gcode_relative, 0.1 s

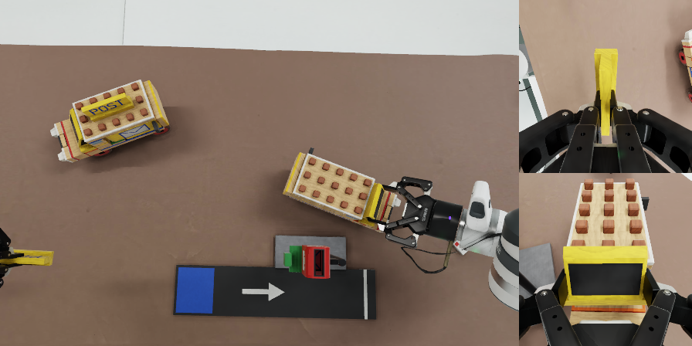R 497 -259 149, 28 82 -51, 94 -34 -2, 74. L 392 409 292, 0 0 -100, 100 -8 0, 11. Camera 450 10 878, 15 -2 -99, 0 -100 2

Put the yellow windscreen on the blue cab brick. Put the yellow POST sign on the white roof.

T1 G91 G1 X0.0 Y0.0 Z0.0 A0.0 B0.0 C0.0 S34.9
T2 G91 G1 X0.0 Y0.0 Z0.0 A0.0 B0.0 C0.0 S0.5
